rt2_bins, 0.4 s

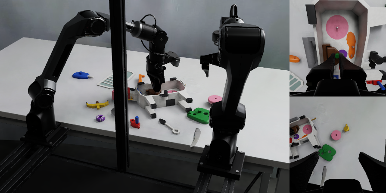R 249 -261 181, 47 6 -88, 14 -99 0, 100. L 321 -11 55, 6 -7 -100, -84 -54 -1, 9. Camera -943 -322 740, 84 24 -49, 27 -96 0

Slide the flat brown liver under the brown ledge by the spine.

0 128 128 128 128 128 128 0 128 128 123 128 128 128 255
